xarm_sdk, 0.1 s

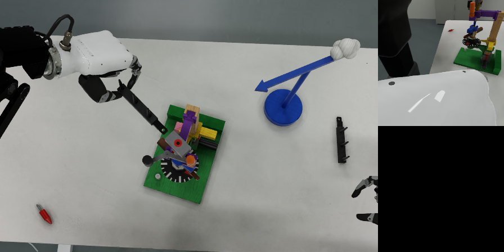R 285 -295 226, -16 89 -42, 99 16 -3, 30, tips -42 129 184, -42 177 195, -48 131 147, -67 136 137, -87 143 129. L 458 140 295, -27 -31 -91, 74 -67 1, 15, tips 18 115 195, 17 167 199, 28 130 154, 49 134 148, 71 139 144. Camera 195 9 956, 30 2 -96, 6 -100 0
right.set_servo_cartesian([285.2, -295.0, 225.8, -175.4, -65.1, 95.3])
right.set_gripper_position(266)
right.move_thumb(-42.0, 128.6, 183.9)
right.move_index(-42.1, 177.4, 195.4)
right.move_middle(-47.6, 131.2, 147.2)
right.move_ring(-67.4, 135.6, 137.1)
right.move_little(-87.3, 143.1, 129.5)
left.set_servo_cartesian([457.7, 140.1, 295.5, 179.7, 24.4, 47.7])
left.set_gripper_position(129)
left.move_thumb(17.8, 115.0, 195.3)
left.move_index(16.6, 167.4, 198.9)
left.move_middle(27.6, 129.6, 154.0)
left.move_ring(49.1, 133.6, 148.4)
left.move_little(70.7, 138.8, 144.4)

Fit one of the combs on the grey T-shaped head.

right.set_servo_cartesian([285.2, -294.7, 225.9, -175.3, -65.1, 95.1])
right.set_gripper_position(327)
right.move_thumb(-42.0, 129.4, 183.7)
right.move_index(-42.2, 176.7, 195.4)
left.set_servo_cartesian([455.6, 135.6, 299.8, 179.3, 22.5, 47.5])
left.set_gripper_position(0)
left.move_thumb(17.8, 114.9, 195.3)
left.move_index(16.6, 167.5, 198.9)
left.move_middle(27.6, 129.6, 153.9)
